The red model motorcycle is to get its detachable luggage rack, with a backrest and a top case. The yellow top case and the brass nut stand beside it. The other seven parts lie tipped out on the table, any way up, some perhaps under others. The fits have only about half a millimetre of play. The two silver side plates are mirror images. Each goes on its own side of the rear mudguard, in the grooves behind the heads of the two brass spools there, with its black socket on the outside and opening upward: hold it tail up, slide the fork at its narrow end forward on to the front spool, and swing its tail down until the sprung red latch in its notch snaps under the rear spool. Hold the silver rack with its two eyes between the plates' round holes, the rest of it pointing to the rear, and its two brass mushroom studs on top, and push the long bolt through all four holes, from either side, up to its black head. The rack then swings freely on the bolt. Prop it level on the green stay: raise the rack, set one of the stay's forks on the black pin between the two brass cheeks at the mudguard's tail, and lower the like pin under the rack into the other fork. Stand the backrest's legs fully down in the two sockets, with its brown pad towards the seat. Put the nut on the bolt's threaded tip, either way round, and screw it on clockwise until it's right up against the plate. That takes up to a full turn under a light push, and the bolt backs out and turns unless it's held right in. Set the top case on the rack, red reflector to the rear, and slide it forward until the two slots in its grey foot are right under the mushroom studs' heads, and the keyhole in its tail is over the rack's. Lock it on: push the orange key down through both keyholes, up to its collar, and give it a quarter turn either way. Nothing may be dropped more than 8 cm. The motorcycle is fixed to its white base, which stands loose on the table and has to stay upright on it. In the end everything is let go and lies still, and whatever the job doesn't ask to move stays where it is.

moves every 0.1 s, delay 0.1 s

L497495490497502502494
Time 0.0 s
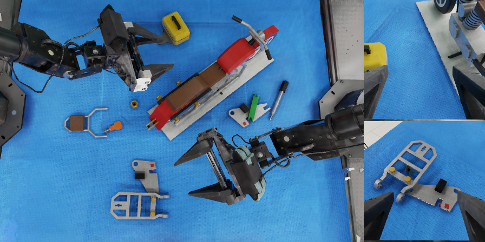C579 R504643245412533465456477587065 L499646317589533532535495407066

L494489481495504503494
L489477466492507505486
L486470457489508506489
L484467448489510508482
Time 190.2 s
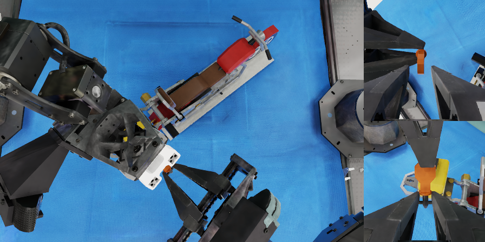C579 R498602251426532559562500578012 L496597252542584466435554554021

L502511494500501501500
L504510494500501500500
L505510495
L502509495
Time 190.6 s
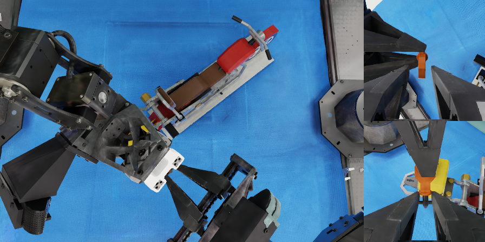C579 R498602251426532559562500578012 L497599251542584466436554554021

L500508496
L499506496
L499506496
L500506497
L500506498
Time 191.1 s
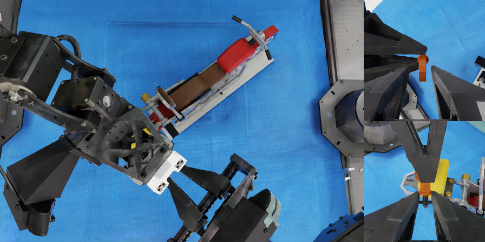C579 R498602251426532559562500578012 L498600251542584466436554554021

L499504498
L499502499
hold
hold
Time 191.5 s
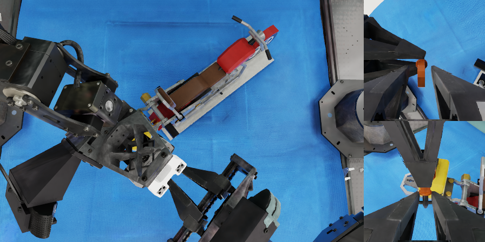C579 R498602251426532559562500578012 L498600250541585466435553555021

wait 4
L500499500500500499479
L500500500500500499479
L500500501500500499491
L500500500500500500495
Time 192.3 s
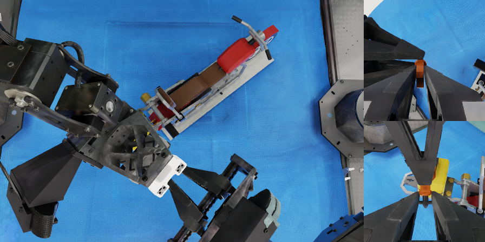C579 R498603251426532559562500578012 L498601250541585466436553555006

L500498500499500499495
L499499500500500500495
L500499500
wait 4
R500499500500499500516
R500499500501500500516
R500500501500500500513
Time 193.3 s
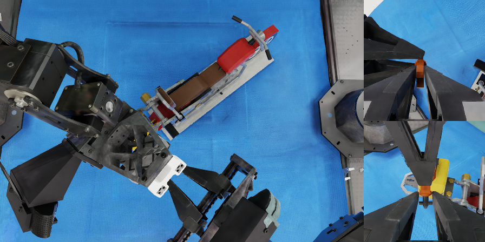C579 R498602251426531559562500578025 L497601250541585466436553555006

R501502500
R501502500
R501502500
hold
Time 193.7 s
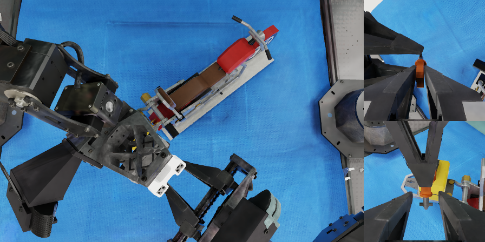C579 R498602251426532559562500578026 L497601250541585466436553555006

hold
hold
R507497495
R514495489
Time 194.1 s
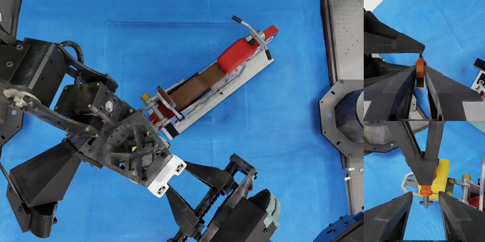C579 R498602252426532559563500578026 L498601250541585466436553555006

R520492484 L492506500503502503495
R525491476 L484514498506505506495
R522493479 L470524503511508512495
R518494483 L458532509516511517495
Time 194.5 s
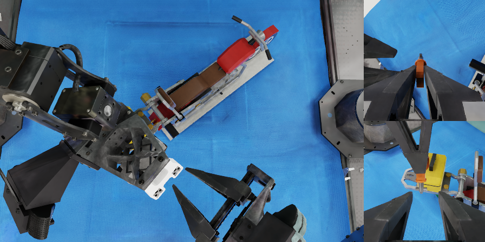C579 R505599246426532559563501578026 L494604250535589470435546561006

R510497491 L450532520520511521495
R505498495 L446530527522511522495
R502500496 L452528527520509521495
R502500497 L459529525517508518495
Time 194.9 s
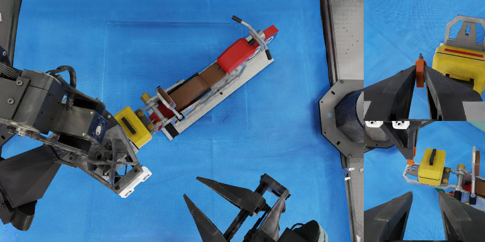C579 R507598245426532560563500578026 L479613256512598487436518574006

R502499497 L474526516511505512495
R502499497 L485525509506503507495
R501500496 L492517504503502503495
R501500497 L494512503502501502495
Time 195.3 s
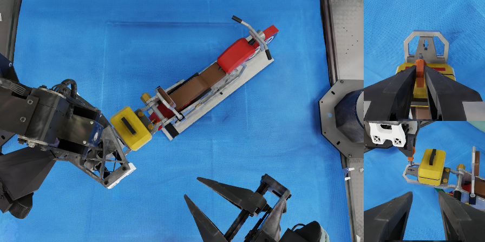C579 R507598244426532559563500578026 L472621261501600498438503578006

L495508503
L495506503
L494505502
L495505502
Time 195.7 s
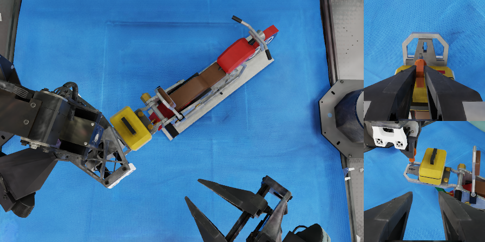C579 R508598244426532559562500578026 L472622261501600498438502579006

L496503502
L497502501
L498501500
hold
